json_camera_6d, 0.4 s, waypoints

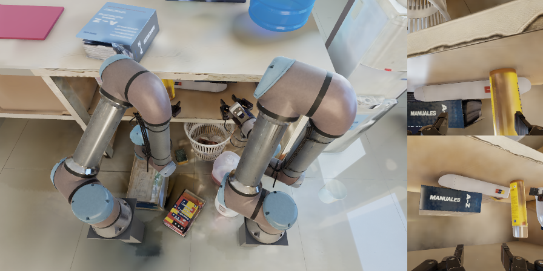R 104 -154 988, -42 -67 61, -90 35 -24, 52. L -164 -182 1161, 34 -62 71, -93 -35 13, 87. Camera 1362, 2 -53 -85
{"right": {"position": [0.104, -0.154, 0.988], "rotation": [0.055, 0.654, 0.755, -0.904, 0.354, -0.240], "gripper": 0.052}, "left": {"position": [-0.164, -0.182, 1.161], "rotation": [-0.165, 0.706, 0.689, -0.927, -0.349, 0.135], "gripper": 0.087}}

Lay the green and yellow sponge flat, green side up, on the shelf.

{"right": {"position": [0.104, -0.154, 0.988], "rotation": [0.056, 0.654, 0.755, -0.905, 0.353, -0.239], "gripper": 0.052}, "left": {"position": [-0.090, -0.006, 1.164], "rotation": [-0.650, 0.653, 0.389, -0.703, -0.711, 0.018], "gripper": 0.088}}
